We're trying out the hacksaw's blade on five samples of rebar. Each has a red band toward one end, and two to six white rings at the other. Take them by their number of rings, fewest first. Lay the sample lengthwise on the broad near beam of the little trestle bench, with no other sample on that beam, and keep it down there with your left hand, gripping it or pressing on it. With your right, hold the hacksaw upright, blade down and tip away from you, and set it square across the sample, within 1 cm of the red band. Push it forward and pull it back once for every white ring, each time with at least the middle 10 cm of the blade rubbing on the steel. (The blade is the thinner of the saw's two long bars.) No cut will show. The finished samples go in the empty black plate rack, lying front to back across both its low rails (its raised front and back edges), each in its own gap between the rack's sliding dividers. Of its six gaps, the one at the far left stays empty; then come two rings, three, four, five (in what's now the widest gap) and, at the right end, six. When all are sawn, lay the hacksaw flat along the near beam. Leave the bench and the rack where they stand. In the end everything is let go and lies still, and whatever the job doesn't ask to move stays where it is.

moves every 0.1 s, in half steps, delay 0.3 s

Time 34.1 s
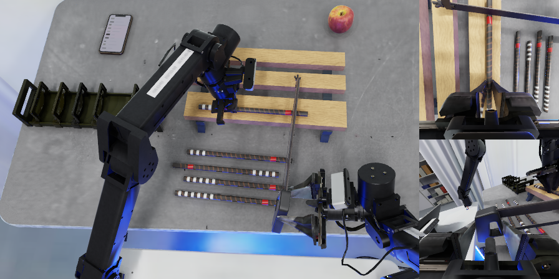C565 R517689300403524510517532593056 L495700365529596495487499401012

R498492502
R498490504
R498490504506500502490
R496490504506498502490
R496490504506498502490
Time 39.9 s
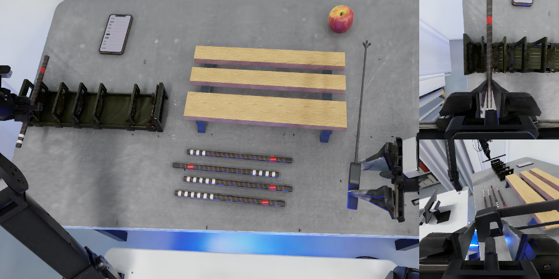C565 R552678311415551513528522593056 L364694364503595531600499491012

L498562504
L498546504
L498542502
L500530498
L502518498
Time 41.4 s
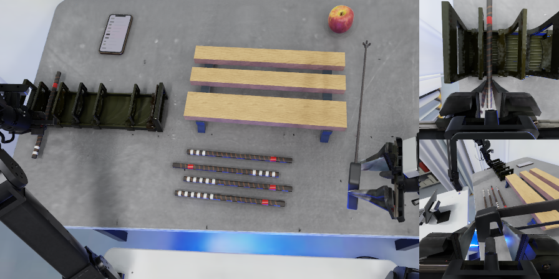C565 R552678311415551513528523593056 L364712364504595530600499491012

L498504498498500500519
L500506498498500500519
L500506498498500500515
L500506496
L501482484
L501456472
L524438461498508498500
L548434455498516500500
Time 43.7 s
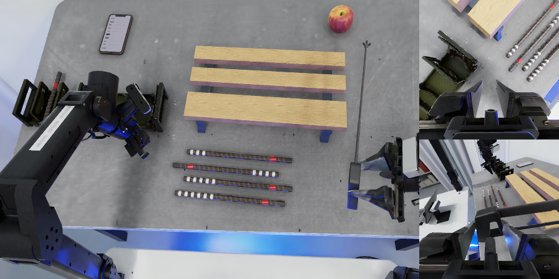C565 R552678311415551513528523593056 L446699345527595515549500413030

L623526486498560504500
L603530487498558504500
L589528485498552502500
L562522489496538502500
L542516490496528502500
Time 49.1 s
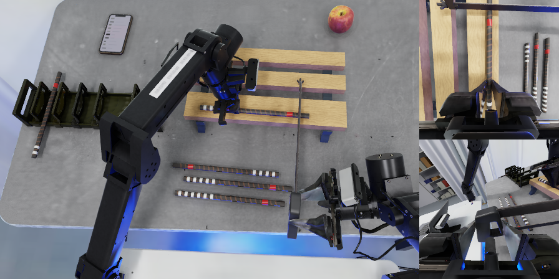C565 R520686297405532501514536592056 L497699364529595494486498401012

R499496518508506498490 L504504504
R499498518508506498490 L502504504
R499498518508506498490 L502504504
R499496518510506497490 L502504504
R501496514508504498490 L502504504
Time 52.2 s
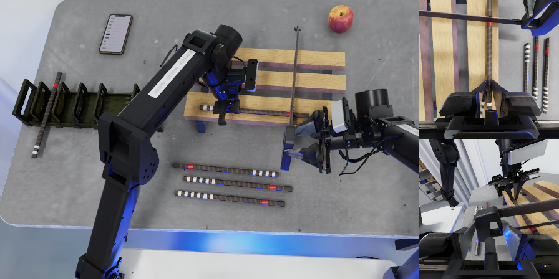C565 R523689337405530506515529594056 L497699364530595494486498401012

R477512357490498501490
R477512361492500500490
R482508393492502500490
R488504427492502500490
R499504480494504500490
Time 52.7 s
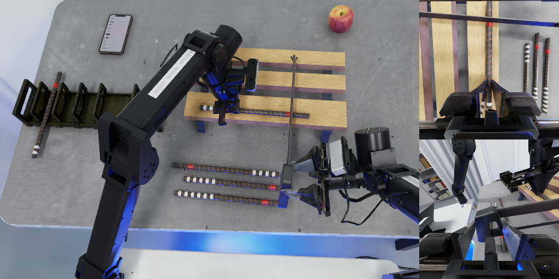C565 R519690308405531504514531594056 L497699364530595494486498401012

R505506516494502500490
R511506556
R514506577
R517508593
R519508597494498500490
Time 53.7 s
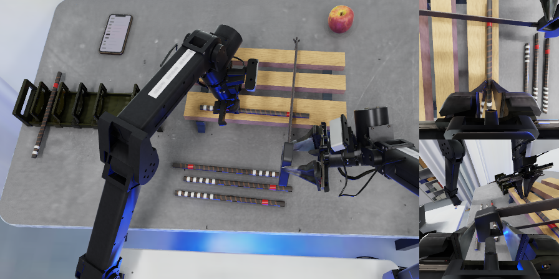C565 R522689332405530506516529594056 L497699364530595494486498401012

R493506450490500503490
R485508401490500503490
R477510371490500503490
R477510357490500503490
R479510363492500500490
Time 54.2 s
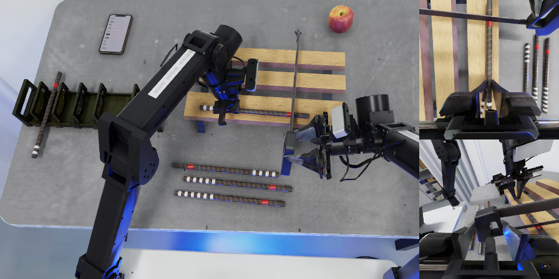C565 R522689329405531506515530594056 L497699364530595494486498401012

R483506395494500500490
R488504427494502500490
R496498466494504498490
R499492488494502498490
R502498496494502498490
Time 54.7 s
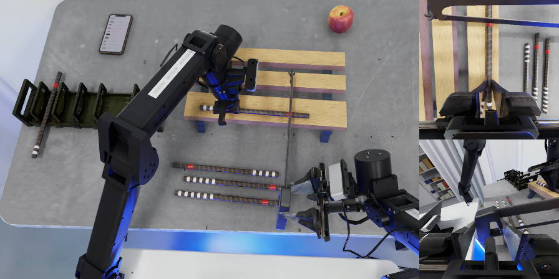C565 R518690300405530504514531594056 L497699364530595494486498401012

hold
R500502498
R500504498 L500504500
R500504496
R500502496
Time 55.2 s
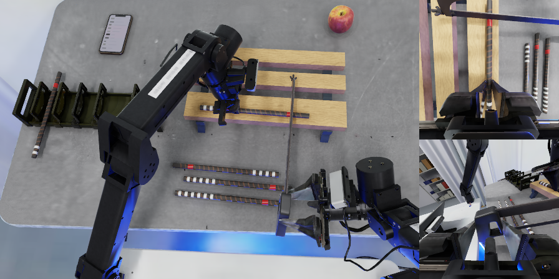C565 R517688299405530505515532594056 L497699364530595494486498401012

R500502498
hold
hold
hold
hold
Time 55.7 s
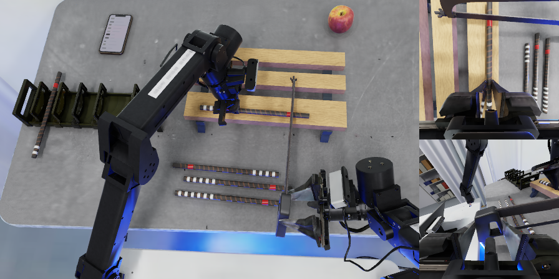C565 R517688299405531504515534593056 L497699364530595494486498401012

R500500500498500500490
R500500500496500498490
R500506498
R500510500
R503510514
R505508528
R511504558
R514504579
R519506597494500500490
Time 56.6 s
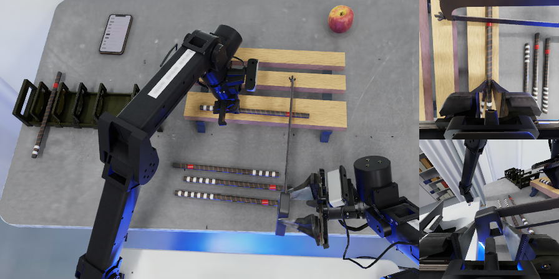C565 R517690302405531504515532593056 L497699364530595494486498401012

R521508603492498500490
R521506597492500498490
R519506587490500499490
R515506559490500499490
R512504537490500499490
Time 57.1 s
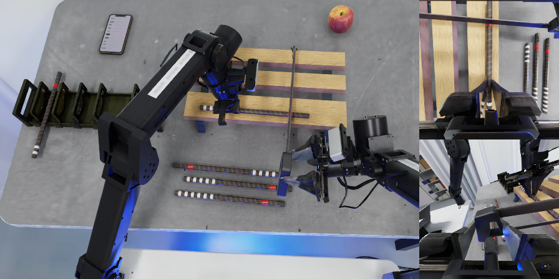C565 R521689327405530505514531594056 L497699364530595494486498401012

R503506490490502499490
R498508458492502498490
R489510408492500498490
R482510375492500500490
R477510359490500501490
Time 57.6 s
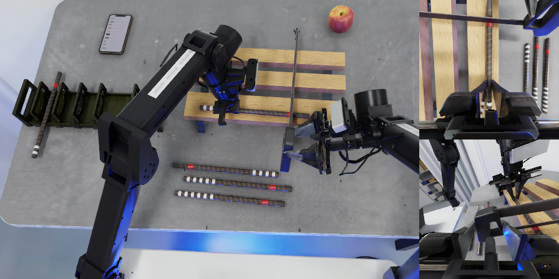C565 R523689333405531505515531594056 L497699364530595494486498401012

R477510363490502501490
R485506399492502500490
R490502430492502500490
R496482468492504500490
R497460488494502500490 L500504500
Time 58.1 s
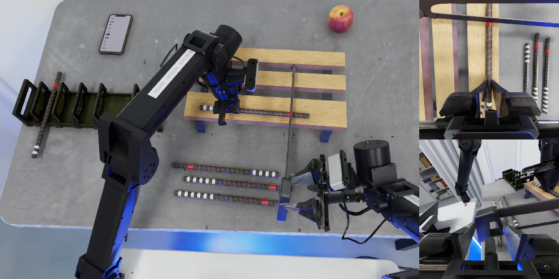C565 R518690303405531503513532594056 L497699364530595494486498401012

R500470498
R500486500
hold
hold
hold
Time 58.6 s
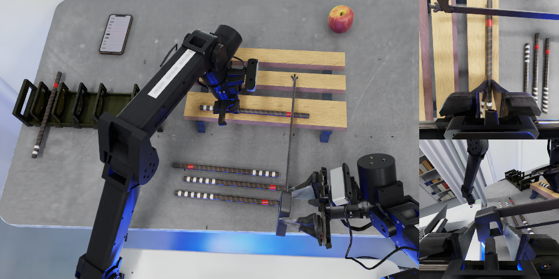C565 R517685299405531504515535593056 L497699364530595494486498401012

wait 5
R516482507501504488490
R535466512505506478490
R563470517507506474490 L490484497
R583486516503504474490 L480466491
R595502515499500480490 L439458489500486502490
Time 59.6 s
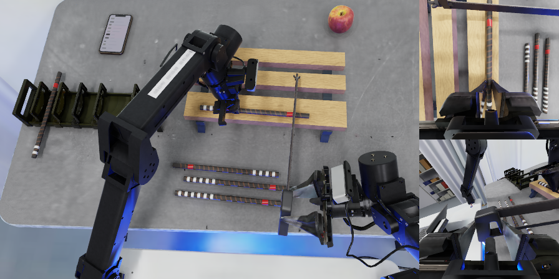C565 R520680301407537507519532593056 L497699364530595494486498401012

R597506513499496486490 L405452489500470500490
R591504509501494490490 L378458500504454498490
R583498508502494492490 L370470511506444496490
R560496503 L364480509506440496490
R540496496498496500490 L366480509506440496490
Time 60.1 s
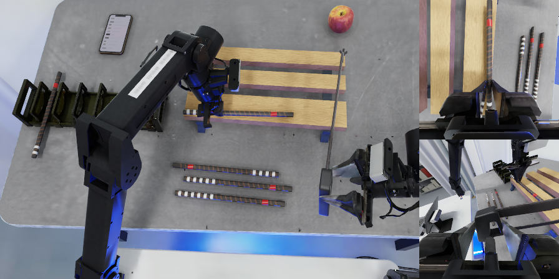C565 R543679309415551512529526592056 L481695361528596497502496400012

R513494489 L368478509506442498490
R499492486494500504490 L368478509506442498490
R491494484492500506490 L366480507506442498490
R491494486490500507490 L364480507506440498490
R491494486490500507490 L364480507506442498490
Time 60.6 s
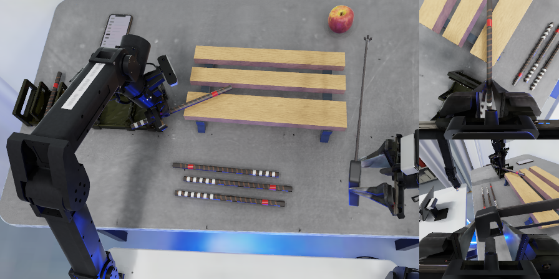C565 R553679312417555513528520594056 L447695361526596511548497412012

R491496486490500507490 L364480507506442498490
R493496490494500506490 L362482507504442500490
R496496494 L362482507504442500490
R496496496 L366480507506444500490
R498498498 L370480509506444502490
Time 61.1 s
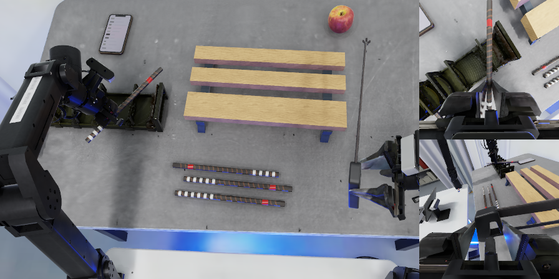C565 R553678311417554511527523593056 L413695361517596522583498444012

L388480510506452502490
L406480511506460502490
L434480509506472502490
L452480508506480502490
L476480509506490502490
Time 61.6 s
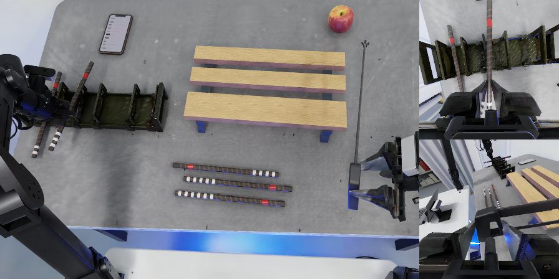C565 R552678310416553511527524593056 L384695361507596527598498482012

L490480509506494502490
L496478508
L497478510
L497478510
L496478508
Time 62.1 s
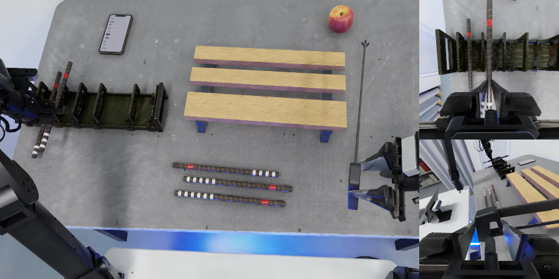C565 R552678310416552511527524593056 L379695361504596527600498491012

L498482506
L498488504
L500492504
L500496502
hold
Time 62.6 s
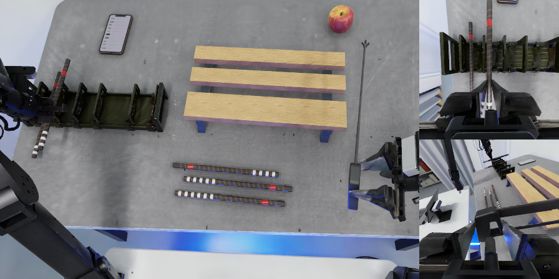C565 R552678310416552511527524593056 L378693362503596529600499491012

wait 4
L500520502
L498542502
L500568500
L502586498
L500578500
L500562502
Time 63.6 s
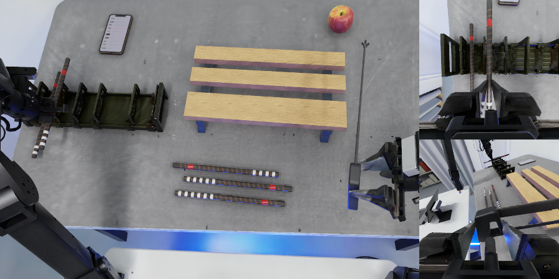C565 R552678310416552511527524593056 L378698363503595530600500491012

L500546502
L500542500
L502530496
L502518496
L504512496
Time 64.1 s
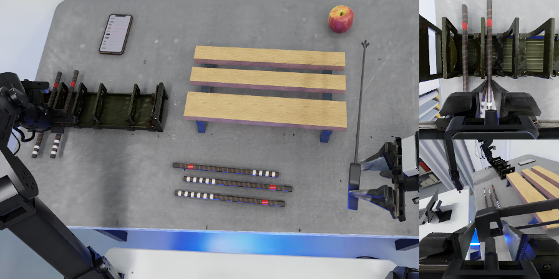C565 R552678310416552511527524593056 L378711363503595531600500491012

L504512496
L504512494
L504512494
L504510496
L502508496
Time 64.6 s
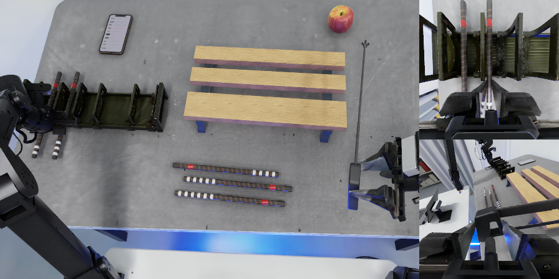C565 R552678310416552511527524593056 L378712363503595531600500491012

L502506496
L502506496
L502506496
L502506498
L502506498
L502504498
L502504498498502498519
L502504498498502498519
L502504496498502500515
L498494498
L498494500
L496494500
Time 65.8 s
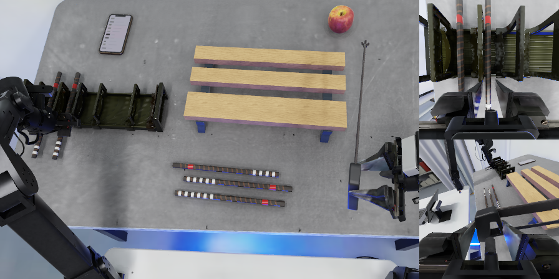C565 R552678310416552511527524593056 L379714362504595530600498491030

L496496498
L498496498
hold
L497478490
L497456478
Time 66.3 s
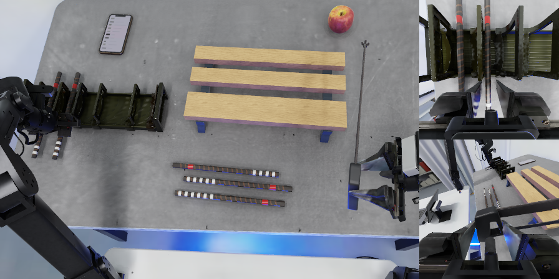C565 R552678310416552511527524593056 L379713362504595530600499490030

L518442467500490500500
L544442460500482500500
L588470459498466498500
L620498464498454496500
L631510469500448498500
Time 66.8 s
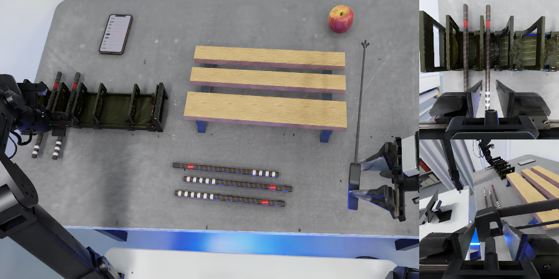C565 R552678310416552511527524593056 L381703357501595531600501495030

L627506473502444500500
L621504474502440500500
L623504472502438500500
L621506468502438500500
L620506466502438500500
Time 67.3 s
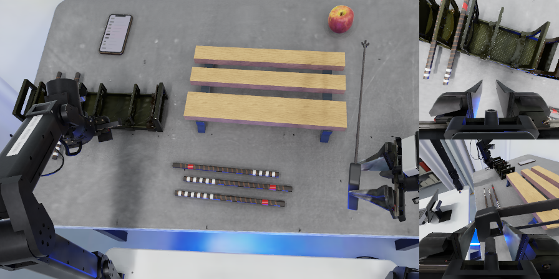C565 R552678310416552511527524593056 L414703349491596528596501528030

L618508466500438502500
L621506468500438502500
L618504466502438502500
L616504466502438504500
L616504466502440506500
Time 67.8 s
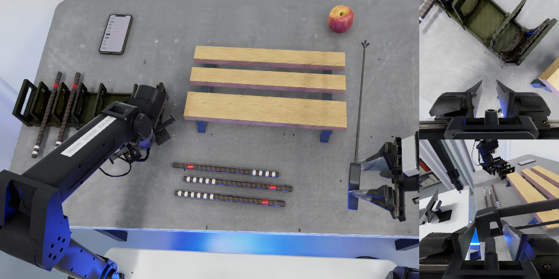C565 R552678310416552511527524593056 L446704342481596521577501563030

L616506464500440506500
L614506462500440506500
L612506462500442506500
L596506463498448506500
L578506466498454506500
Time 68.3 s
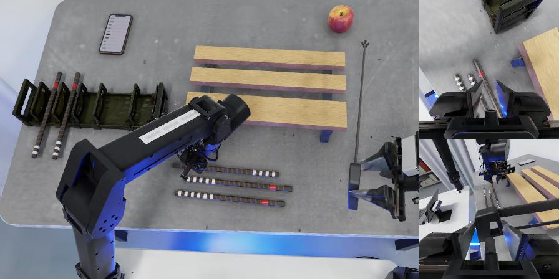C565 R552678310416552511527524593056 L479705335473595513545500589030

L549504473498466506500
L531504480498476506500
L507502488496486506500
L494502492496492508500
L488502495498496508500
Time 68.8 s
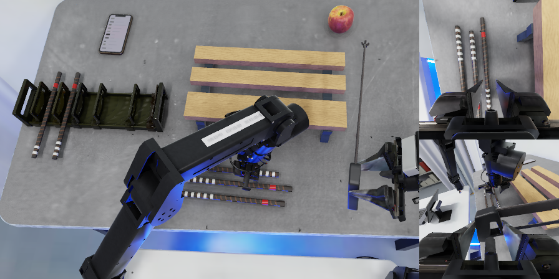C565 R552678310416552511527524593056 L500706330471596506517499599030

L488504497498498506500
L488504497498498506500
L490504497498498506500
L490504497
L494502498
